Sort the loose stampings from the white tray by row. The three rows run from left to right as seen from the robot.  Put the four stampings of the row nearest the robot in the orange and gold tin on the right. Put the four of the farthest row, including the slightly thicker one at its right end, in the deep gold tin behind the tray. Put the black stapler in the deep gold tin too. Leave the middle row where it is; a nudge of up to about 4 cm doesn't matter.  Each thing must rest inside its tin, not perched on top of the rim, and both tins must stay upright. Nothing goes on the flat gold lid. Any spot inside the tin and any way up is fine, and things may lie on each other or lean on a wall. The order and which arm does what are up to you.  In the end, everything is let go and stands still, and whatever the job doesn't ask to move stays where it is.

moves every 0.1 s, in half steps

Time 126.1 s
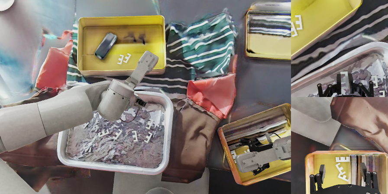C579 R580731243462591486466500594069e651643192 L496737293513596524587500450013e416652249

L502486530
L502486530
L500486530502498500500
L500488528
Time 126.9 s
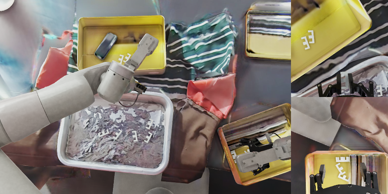C579 R580731243462591486466500594069e651643192 L495732303513596524587501450013e419651252

L500490528500498498500
L500490530
L500490530
L500490530
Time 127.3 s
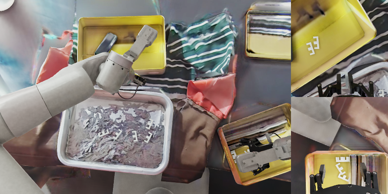C579 R580731243462591486466500594069e651643192 L495731309513596524587500451013e420651253

L500492530
L500494530
L502494532500498500500
L502496532
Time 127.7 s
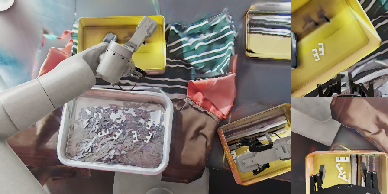C579 R580731243462591486466500594069e651643192 L495730315513596524588500452013e423651255

L502498530
L500502530
L500504530
L500508528
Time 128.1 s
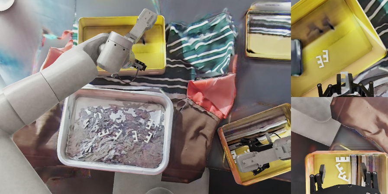C579 R580731243462591486466500594069e651643192 L495731321513596524588500452013e426651258

L500510526500498500500e517490513
L500514524e517488513
L498514524
L497518522
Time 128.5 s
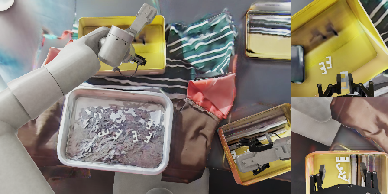C579 R580731243462591486466500594069e651643192 L495733325513596525588500452013e429650260

L499522518
L499526514
L499526514500498502500
L499526512e517496511
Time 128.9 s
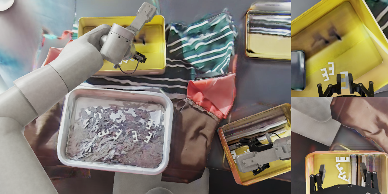C579 R580731243462591486466500594069e651643192 L495738329513596525588500453013e431652261

L499528512e517496509
L497526514
L499526510
L498518504
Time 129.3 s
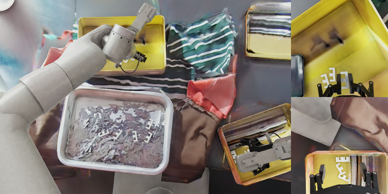C579 R580731243462591486466500594069e651643192 L495742331512596525588501453013e434652263

L498516504
L498520506498498500500
L500520504
L498518504
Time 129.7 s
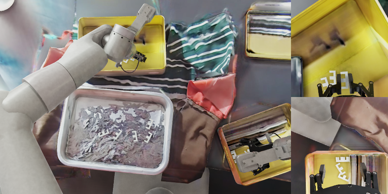C579 R580731243462591486466500594069e651643192 L495745332512596524589500454013e435654263

L498518504
L498518504
L500514502e506494506
L500512502e506494504
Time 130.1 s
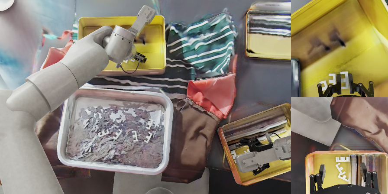C579 R580731243462591486466500594069e651643192 L495748332513596524589500454013e437654264

L498510506
L498508504
L498506500500498500510
L500502500500498500510
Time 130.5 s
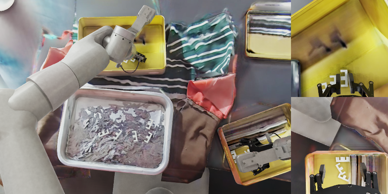C579 R580731243462591486466500594069e651643192 L495750333512596524589500454019e437654264

L500492500500500500507
L500484500
L500474502
L500470502
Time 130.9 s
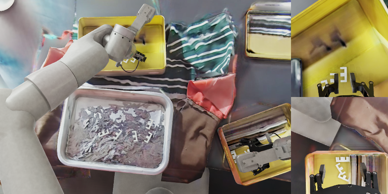C579 R580731243462591486466500594069e651643192 L495746333512596524589500454023e437653264

L500480502
L500492502
hold
hold
L500494498
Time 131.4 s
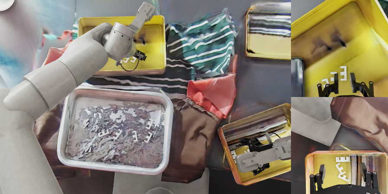C579 R580731243462591486466500594069e651643192 L495745333512596524589500454023e436652264

L500488496
L502480494
L502474494
L501472492
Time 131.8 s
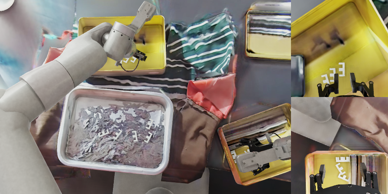C579 R580731243462591486466500594069e651643192 L495741331512596524589500454023e435650263

L501472492
L503472490500498500500
L503472488
L503474486
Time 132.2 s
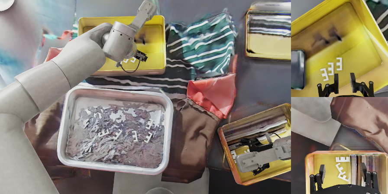C579 R580731243462591486466500594069e651643192 L496736329512596524589500455023e433648262

L503476484
L505480482e488478495
L505482480e488480495
L501486478
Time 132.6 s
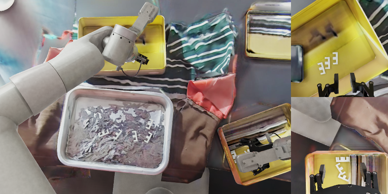C579 R580731243462591486466500594069e651643192 L497732324512596524589500455023e430645261

L502488476502498500500
L504492474
L504496472
L504500474
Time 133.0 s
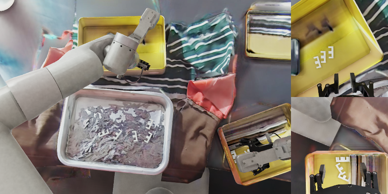C579 R580731243462591486466500594069e651643192 L498730319512596525590501456023e428644260

L504500474
L504502472
L504502472e487514491
L504504472e489518491
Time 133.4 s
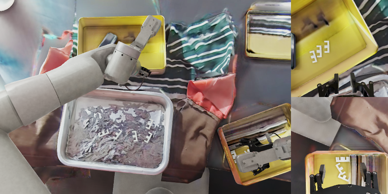C579 R580731243462591486466500594069e651643192 L499730314511596526590501456023e426645258

L506506470498498498500
L506506472
L506506474
L504508472
